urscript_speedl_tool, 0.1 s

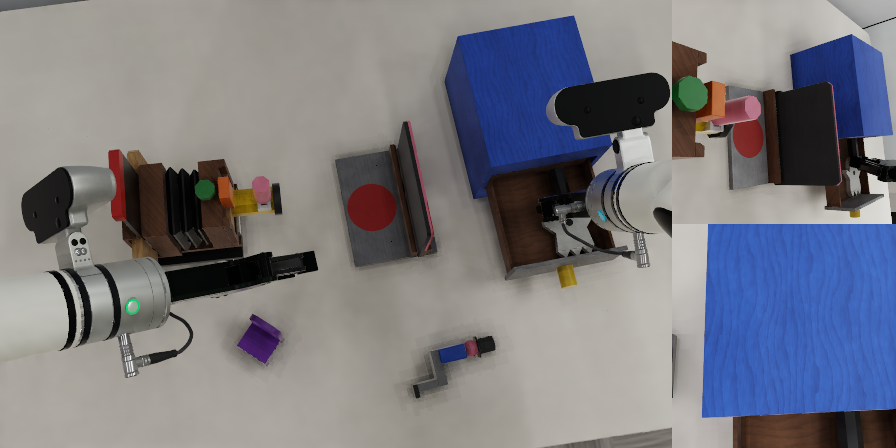R 247 851 250, -4 96 26, 98 -2 19, 18. L -42 728 155, 75 60 27, 62 -78 1, 29. Camera 921, 0 97 26, 100 0 0

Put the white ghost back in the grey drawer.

speedl(in_tool([0.000, 0.006, -0.002, 0.01, 0.02, 0.00]), a=5) # right
rq_move(124) # right
speedl(in_tool([0.000, 0.000, 0.000, 0.00, 0.00, 0.00]), a=5) # left
rq_move(133) # left
